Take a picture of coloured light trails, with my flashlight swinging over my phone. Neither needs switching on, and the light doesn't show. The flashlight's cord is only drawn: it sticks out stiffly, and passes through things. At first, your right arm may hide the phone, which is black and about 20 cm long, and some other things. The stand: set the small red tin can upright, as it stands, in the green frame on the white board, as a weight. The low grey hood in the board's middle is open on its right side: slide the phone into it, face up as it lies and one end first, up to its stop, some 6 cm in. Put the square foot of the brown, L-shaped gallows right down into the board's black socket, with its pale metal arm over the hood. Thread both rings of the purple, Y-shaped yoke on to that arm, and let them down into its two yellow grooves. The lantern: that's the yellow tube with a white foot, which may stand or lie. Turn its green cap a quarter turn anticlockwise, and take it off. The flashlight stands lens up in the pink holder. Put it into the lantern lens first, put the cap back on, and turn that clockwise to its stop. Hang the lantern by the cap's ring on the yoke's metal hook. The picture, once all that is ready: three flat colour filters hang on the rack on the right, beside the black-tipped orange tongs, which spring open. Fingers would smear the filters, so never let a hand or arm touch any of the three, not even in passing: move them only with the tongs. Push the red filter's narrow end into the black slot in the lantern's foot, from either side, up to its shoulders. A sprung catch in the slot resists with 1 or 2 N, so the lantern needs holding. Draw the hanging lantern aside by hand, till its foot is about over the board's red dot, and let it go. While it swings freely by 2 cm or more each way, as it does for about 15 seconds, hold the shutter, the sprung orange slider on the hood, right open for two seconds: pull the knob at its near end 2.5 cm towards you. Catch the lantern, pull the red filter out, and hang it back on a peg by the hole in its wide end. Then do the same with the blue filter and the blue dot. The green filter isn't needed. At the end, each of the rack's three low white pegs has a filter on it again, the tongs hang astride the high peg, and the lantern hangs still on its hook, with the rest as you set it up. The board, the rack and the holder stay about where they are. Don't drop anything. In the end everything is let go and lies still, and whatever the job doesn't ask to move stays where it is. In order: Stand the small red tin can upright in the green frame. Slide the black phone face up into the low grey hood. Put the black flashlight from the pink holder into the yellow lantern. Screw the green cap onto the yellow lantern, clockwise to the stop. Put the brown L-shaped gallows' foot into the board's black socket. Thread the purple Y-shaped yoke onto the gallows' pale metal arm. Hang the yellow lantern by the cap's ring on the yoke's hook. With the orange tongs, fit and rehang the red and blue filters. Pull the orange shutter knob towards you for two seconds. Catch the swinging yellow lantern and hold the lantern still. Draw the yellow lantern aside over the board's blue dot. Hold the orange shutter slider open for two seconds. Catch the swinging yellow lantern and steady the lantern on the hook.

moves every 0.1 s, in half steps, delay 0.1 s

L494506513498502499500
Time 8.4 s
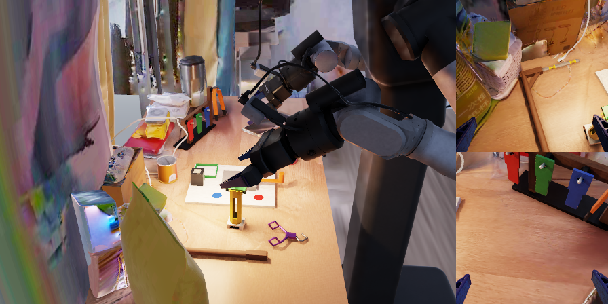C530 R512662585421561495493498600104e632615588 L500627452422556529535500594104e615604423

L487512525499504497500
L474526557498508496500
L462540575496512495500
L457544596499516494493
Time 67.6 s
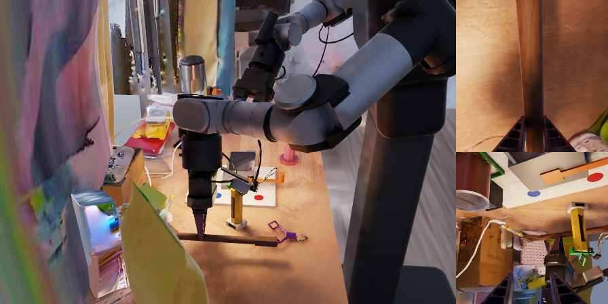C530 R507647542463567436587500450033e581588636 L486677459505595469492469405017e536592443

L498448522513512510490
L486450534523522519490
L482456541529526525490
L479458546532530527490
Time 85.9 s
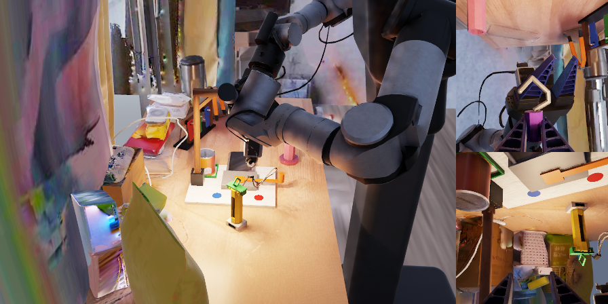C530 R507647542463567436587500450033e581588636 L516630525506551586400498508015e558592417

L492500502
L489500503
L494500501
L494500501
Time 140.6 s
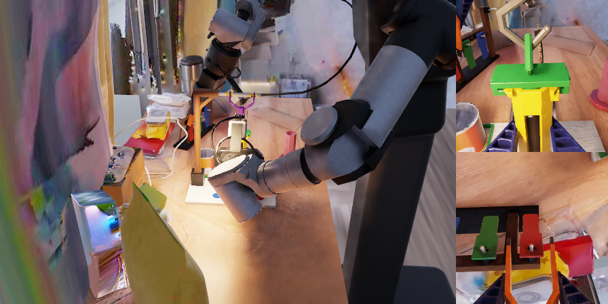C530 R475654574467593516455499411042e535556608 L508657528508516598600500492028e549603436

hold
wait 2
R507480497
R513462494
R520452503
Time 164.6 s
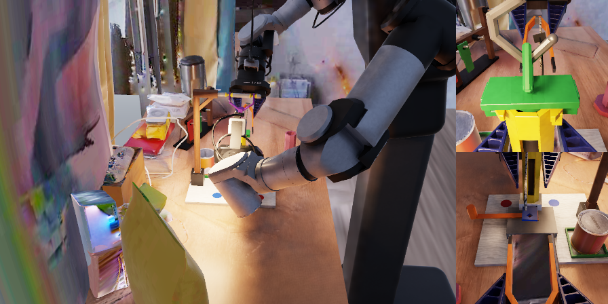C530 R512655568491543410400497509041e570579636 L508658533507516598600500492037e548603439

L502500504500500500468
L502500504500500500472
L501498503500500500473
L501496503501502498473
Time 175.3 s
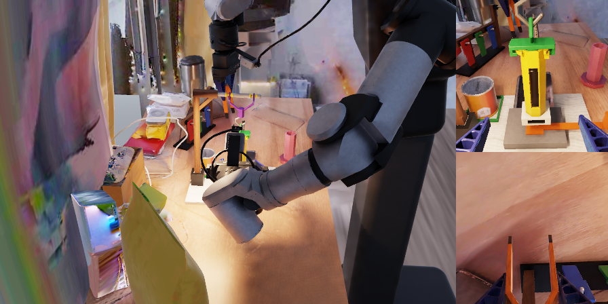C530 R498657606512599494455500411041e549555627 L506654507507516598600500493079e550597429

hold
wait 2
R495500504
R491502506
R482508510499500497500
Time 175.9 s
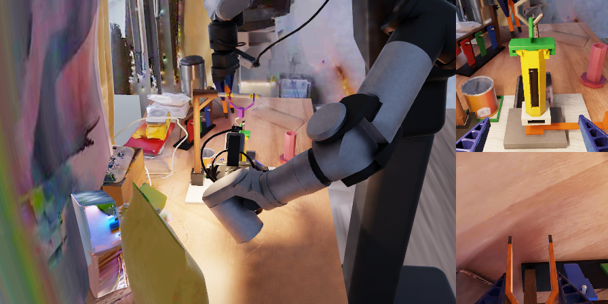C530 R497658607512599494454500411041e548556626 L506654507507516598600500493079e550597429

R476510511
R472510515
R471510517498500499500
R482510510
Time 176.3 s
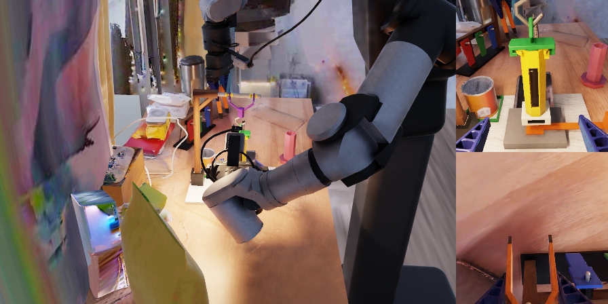C530 R492659610514599493455500411041e545559623 L506654507507516598600500493079e550597429

R494510506
R500512500
R499512497
R499506497
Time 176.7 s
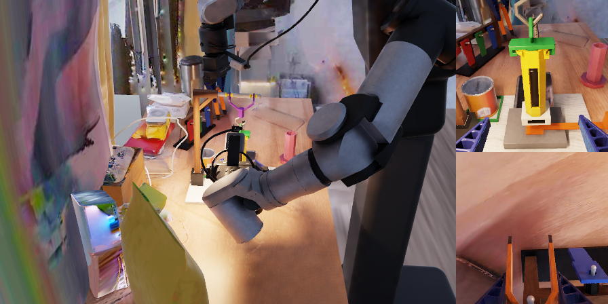C530 R491661611514599493454500411041e544561621 L506654507507516598600500493079e550597429

hold
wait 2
R501502498500498500504
hold
hold
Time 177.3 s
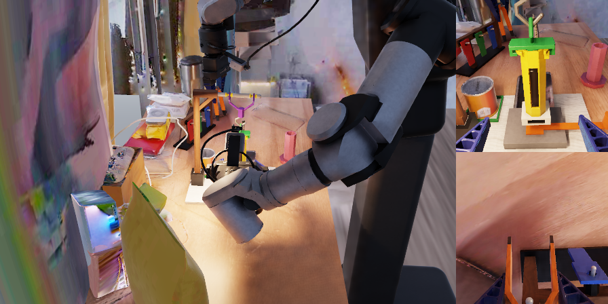C530 R491662611514599492454500411042e544562620 L506654507507516598600500493079e550597429

hold
hold
hold
R500502500500500500506
R500502500500500500506
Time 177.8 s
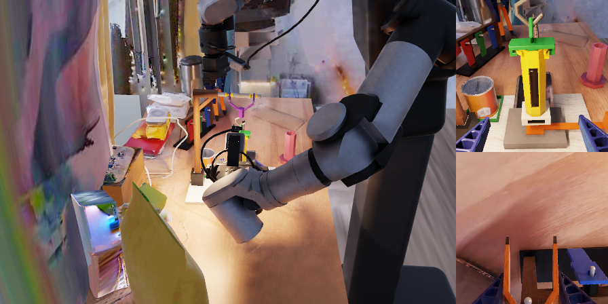C530 R490662611514599492455499411045e544562620 L506654507507516598600500493079e550597429

hold
hold
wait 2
R499498502500500500508
R500498500500500500508
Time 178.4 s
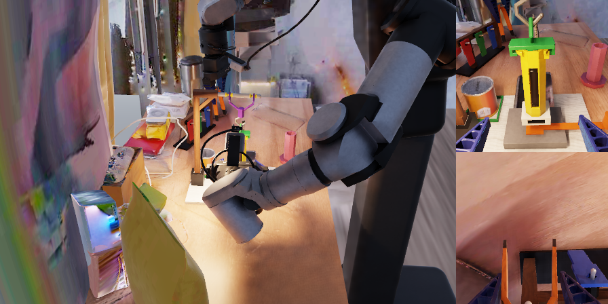C530 R491662611514599492455499411050e544562620 L506654507507516598600500493079e550597429

hold
hold
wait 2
R499488502
R496476502
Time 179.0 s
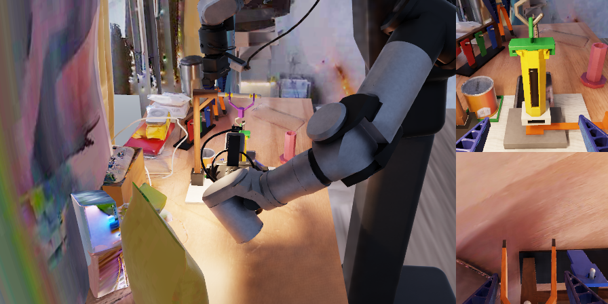C530 R491662610514599492455499411057e544561620 L506654507507516598600500493079e550597429

R492450505500502500510
R488432504500500500510
R485430505499500502512
R487436501499500502507
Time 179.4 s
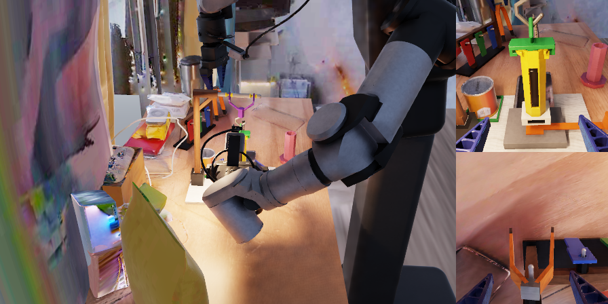C530 R489652612514599493455500411068e544557621 L506654507507516598600500493079e550597429

R492454502499500502506
R494470499
R499488502
R498494499e496488495
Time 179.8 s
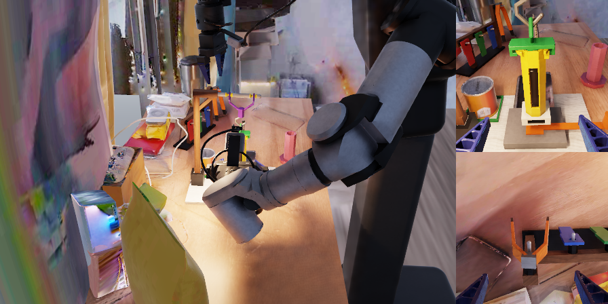C530 R488644612514599493455500411075e545553622 L506654507507516598600500493079e550597429

Re496490495
R498500503
hold
hold
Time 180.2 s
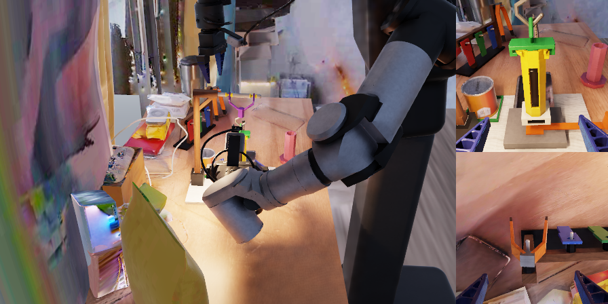C530 R488643612514599492455499411075e544552621 L506654507507516598600500493079e550597429

hold
hold
hold
hold
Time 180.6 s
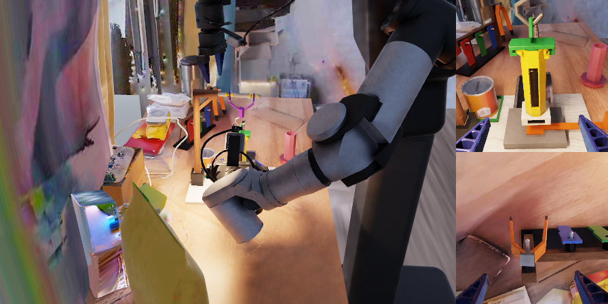C530 R488643612513599492455499411075e544552621 L506654507507516598600500493079e550597429

hold
hold
hold
hold
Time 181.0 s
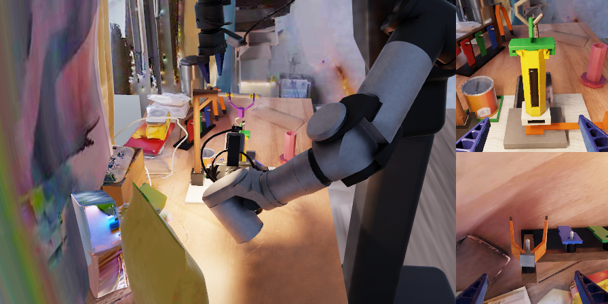C530 R488643612514599492455499411075e544552621 L506654507507516598600500493079e550597429

hold
hold
hold
hold
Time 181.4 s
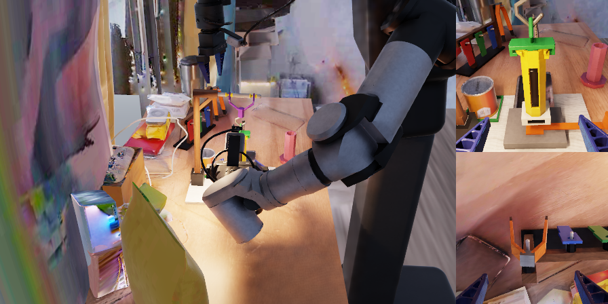C530 R488643612514599492455499411075e544552621 L506654507507516598600500493079e550597429

done
